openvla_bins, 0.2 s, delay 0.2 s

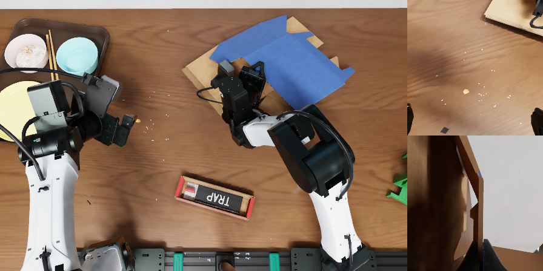R 155 -188 937, 44 -77 46, 5 -50 -87, 3. L -195 -55 771, 35 -34 88, 88 45 -17, 90. Camera 908, -1 -33 -94

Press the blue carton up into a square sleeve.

126 127 130 128 129 130 0 128 128 128 128 128 128 255
